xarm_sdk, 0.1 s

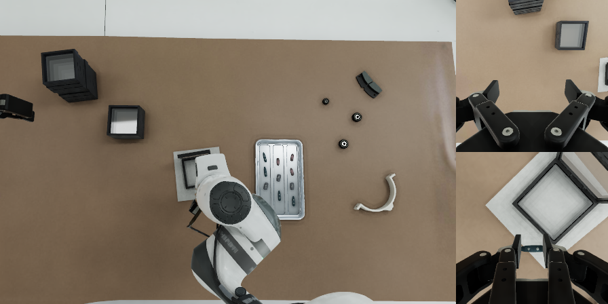R 447 49 65, 9 18 -98, 82 -58 -3, 28. L 581 421 315, 3 -1 -100, 0 -100 1, 88. Camera 427 7 886, 15 -3 -99, 0 -100 3
right.set_servo_cartesian([446.8, 49.1, 65.0, -178.0, -11.6, 54.3])
right.set_gripper_position(273)
left.set_servo_cartesian([581.3, 421.0, 315.3, 179.3, -1.9, 0.0])
left.set_gripper_position(850)

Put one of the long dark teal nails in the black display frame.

right.set_servo_cartesian([462.6, 65.4, 55.9, -179.6, -16.3, 42.3])
right.set_gripper_position(1)
